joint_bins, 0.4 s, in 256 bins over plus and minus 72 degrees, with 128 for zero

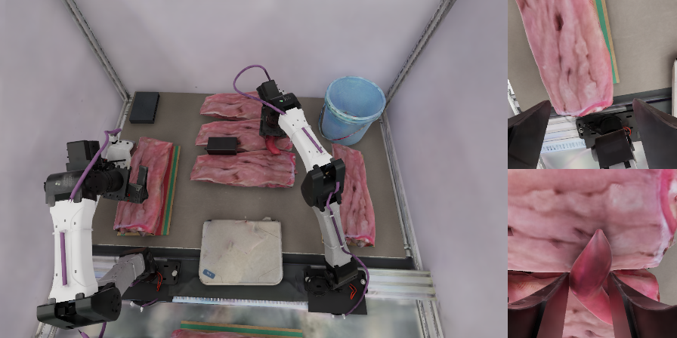R joints 27 136 140 -70 11 27, 472 -85 134, 42 3 -91, -4 -100 -5, 41. L joints 12 58 73 -76 11 19, 192 327 231, 49 -8 -87, -16 -99 0, 91. Camera -110 -48 968, 47 2 -88, 4 -100 0

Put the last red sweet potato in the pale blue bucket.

117 118 127 135 128 115 0 128 128 128 128 128 128 253
